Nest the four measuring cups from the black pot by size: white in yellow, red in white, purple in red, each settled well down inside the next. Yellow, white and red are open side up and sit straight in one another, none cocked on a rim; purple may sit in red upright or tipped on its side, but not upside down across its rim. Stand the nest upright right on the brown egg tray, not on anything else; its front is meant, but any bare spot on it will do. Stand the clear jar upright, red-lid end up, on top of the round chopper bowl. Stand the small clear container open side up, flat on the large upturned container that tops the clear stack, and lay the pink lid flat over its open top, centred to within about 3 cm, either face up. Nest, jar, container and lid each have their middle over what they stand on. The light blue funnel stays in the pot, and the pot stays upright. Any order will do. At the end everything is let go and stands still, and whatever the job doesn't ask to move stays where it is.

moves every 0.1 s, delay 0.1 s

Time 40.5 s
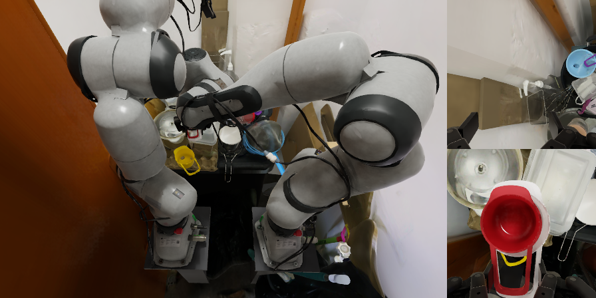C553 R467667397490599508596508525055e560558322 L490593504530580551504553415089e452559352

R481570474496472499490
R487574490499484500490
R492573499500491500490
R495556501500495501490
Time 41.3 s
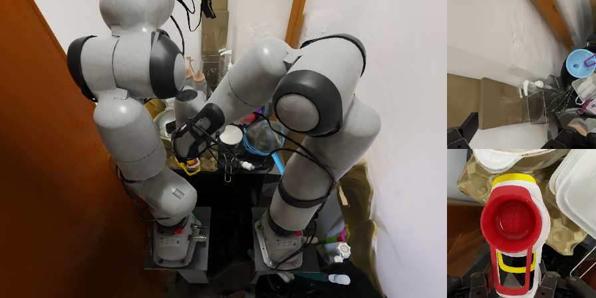C553 R462700390493600500586506550055e539558337 L490593504530580551504553415089e452559352

R495494496501496504490
R496494496501497503490
R497495496501497503490
R497495496501497503490
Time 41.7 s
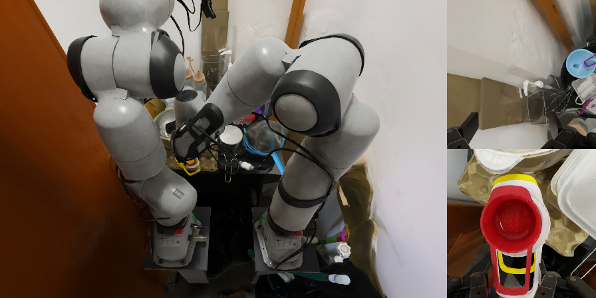C553 R461700390492600500586507550055e539558337 L490593504530580551504553415089e452559352

R497495496501497503490
R497495496501497503490
R497495496501497503490
R497496495501497503490
R498496495501497503490
R500496496501498502490
R501497496
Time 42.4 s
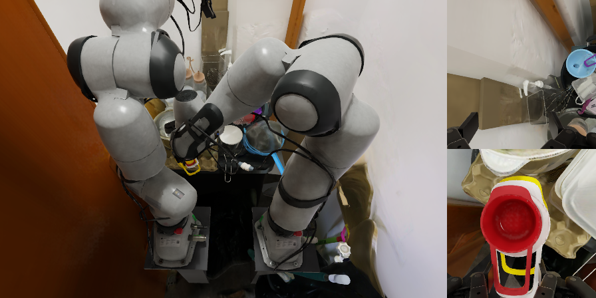C553 R460699390491600500585507551055e539558337 L490593504530580551504553415089e452559352

R502497497
R502497497
R502497497
R502497497
R502497497
R502497496
R503497496
R503497497
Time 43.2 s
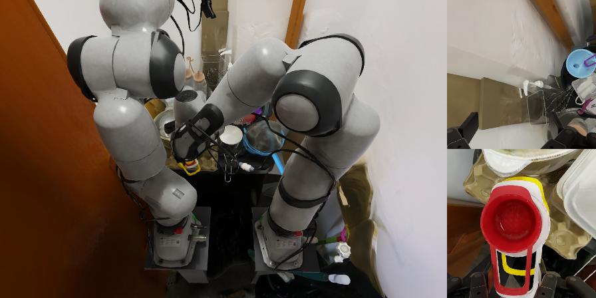C553 R460699390491600501585508552055e539558337 L490593504530580551504553415089e452559352

R502498498
R502498498
R502499498
R501499498
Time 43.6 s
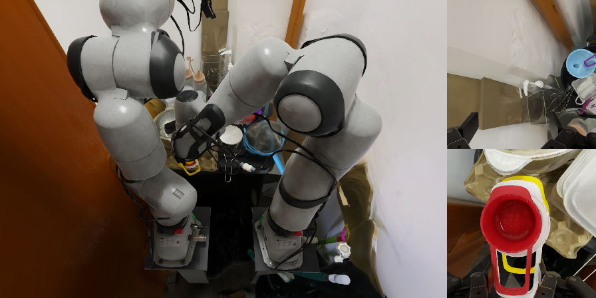C553 R460699390490600501585508552055e540558336 L490593504530580551504553415089e452559352

R500502501
R498506504
R497512506
R497518507
R496522507
R497521505
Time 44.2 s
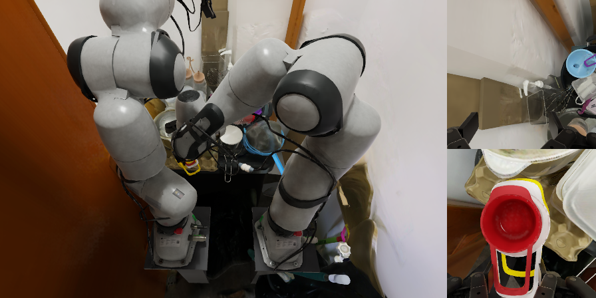C553 R460700391489599501585509553055e539558337 L490593504530580551504553415089e452559352

R497520504
R496518504
R496517503
R496517503
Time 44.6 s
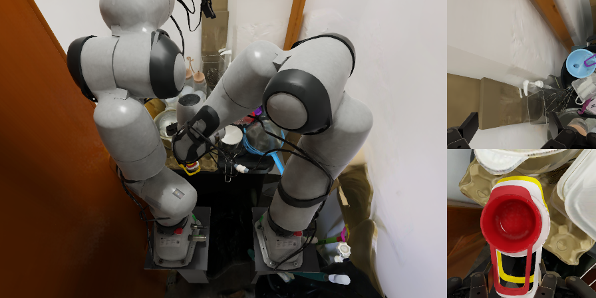C553 R460704391489599501585509552055e535558339 L490593504530580551504553415089e452559352

R496517503
R495517503
R495514503
R495512503
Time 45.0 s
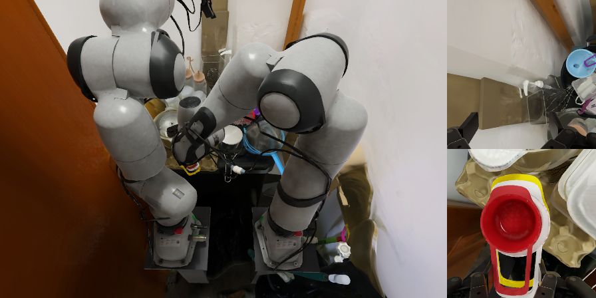C553 R460706391489599501585509552055e533559340 L490593504530580551504553415089e452559352

R495509503
R495508503
R495507503
R495507503
R495507503
R495507503
R495507503
R495507502
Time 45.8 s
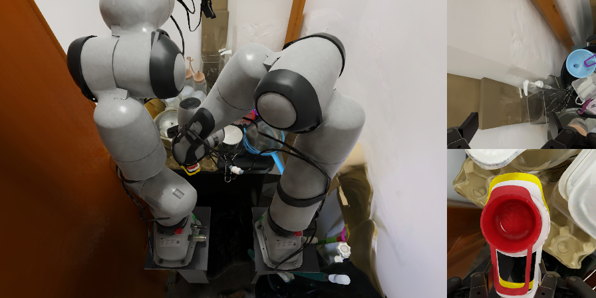C553 R460707392489599501585509552055e532559340 L490593504530580551504553415089e452559352

R496506502
R497504500
R498501500
R498500499
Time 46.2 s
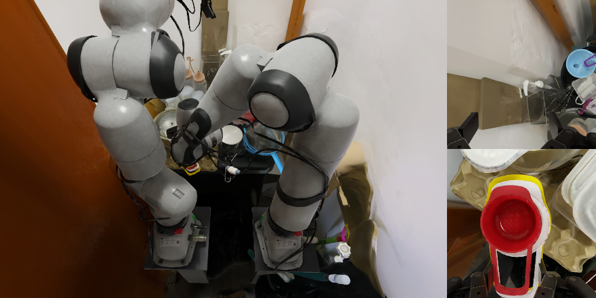C553 R459709392490599501585508552055e529560341 L490593504530580551504553415089e452559352

R499499499
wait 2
R499500498500500500514
R499500498500500500512
R499500499500500500512
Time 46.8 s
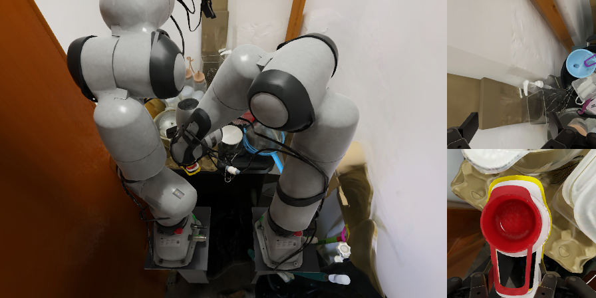C553 R459709392490599501585508553055e529560341 L490593504530580551504553415089e452559352

R500500499500500500506
hold
hold
hold
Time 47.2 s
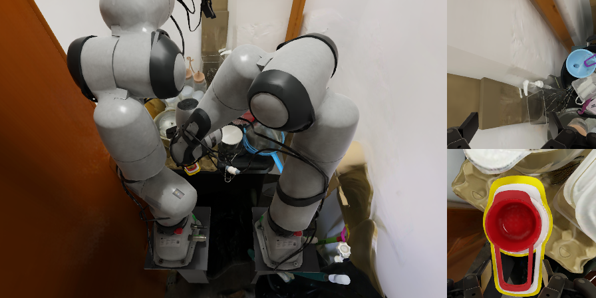C553 R459709392490599501585508553067e530560341 L490593504530580551504553415089e452559352

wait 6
R501496500
R501491500
R502477500
R502463500
R506447498
R511434498
R517428498
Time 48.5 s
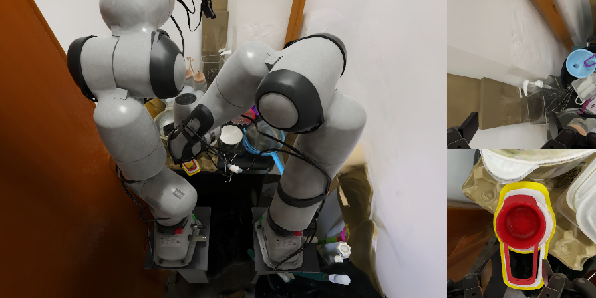C553 R457702392489599500584509554067e534559339 L490593504530580551504553415089e452559352

R521426498
R530431507502502498500
R538437516502502497500
R549455535502502497500
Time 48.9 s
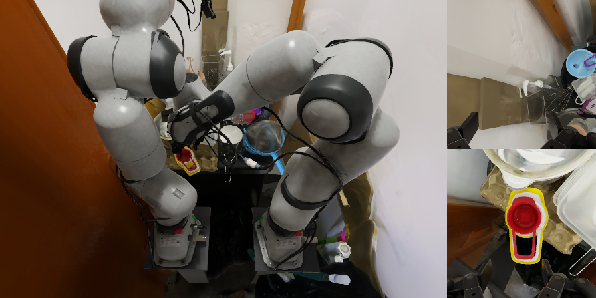C553 R460683391488599498584511554067e549557331 L490593504530580551504553415089e452559352

R557472550502501496500
R563486561501499496500
R564494565500498495500
R563496565500498494500
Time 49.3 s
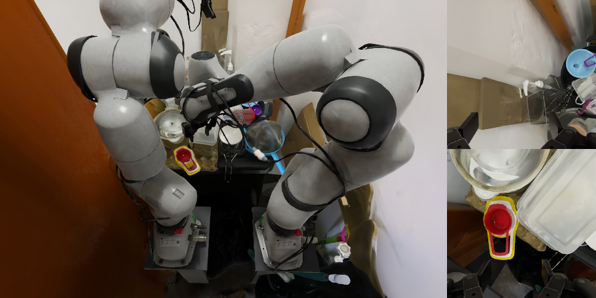C553 R472675402488599499584511552067e557557327 L490593504530580551504553415089e452559352

R561497566500498494500
R559499567500498492500
R559501568500498491500
R559502569500499489500
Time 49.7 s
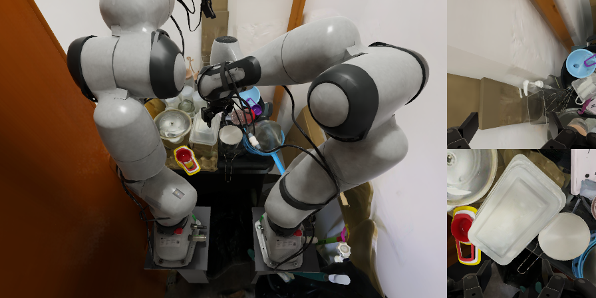C553 R488673420488599498584512553067e557557330 L490593504530580551504553415089e452559352

R560502570499499488500
R560502570499499487500
R561502571499500485500
R561503571498500483500
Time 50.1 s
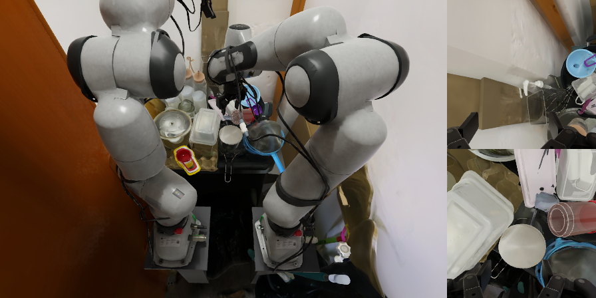C553 R504674438493600497584508553067e550557339 L490593504530580551504553415089e452559352

R560503571498501481500
R560504572498502479500
R560504573499502478500
R561510571499502477500
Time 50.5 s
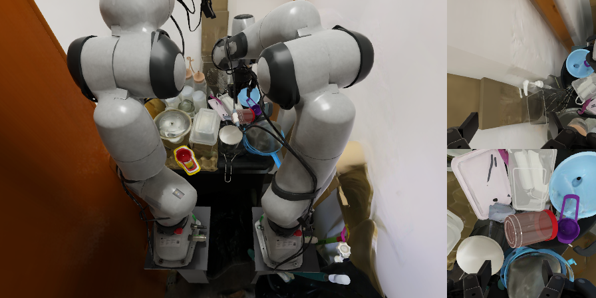C553 R520675460506600496586497551067e539562354 L490593504530580551504553415089e452559352

R562515568498503478500
R555528550498502482500
R547539533498501486500
R536535517499500489500
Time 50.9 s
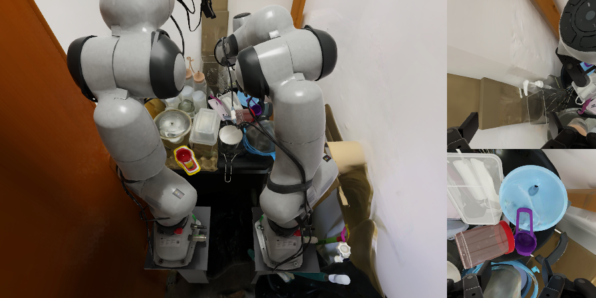C553 R534682476520598495586485548067e530570369 L490593504530580551504553415089e452559352

R526526509500499493500
R518509505500499495500
R514498504501499496500
R512492503501499497500
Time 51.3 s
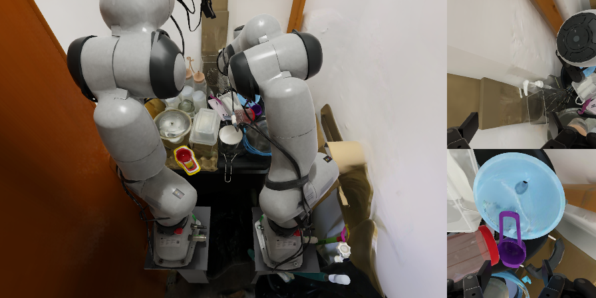C553 R539692478525597493586481548067e527575375 L490593504530580551504553415089e452559352

R512491503501499497500
R512492503501499497500
R512492503501499497500
R512492503501499497500
R512492502501499497500
R512492502500499497500
R511492502500499497500
R510492501500499497500
R509492501500499497500
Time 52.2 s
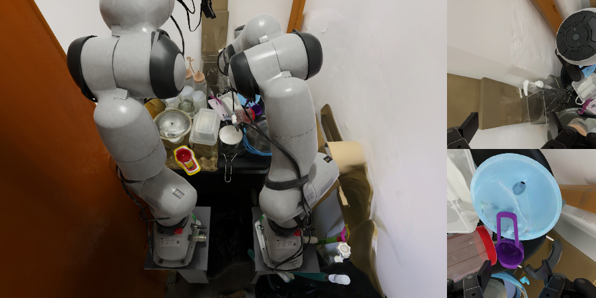C553 R540692479525597494586481548067e527575375 L490593504530580551504553415089e452559352

R509493500500499497500
R509493500500499497500
R509493500500499497500
R509493500500499497500
R509493500500499497500
R507494500
R504495499
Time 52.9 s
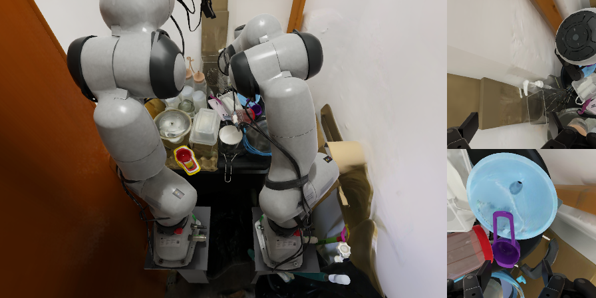C553 R541692479527596494585479549067e527575375 L490593504530580551504553415089e452559352

R502496498
R500497497
R500497497
R500497497
R500498497
R500498497
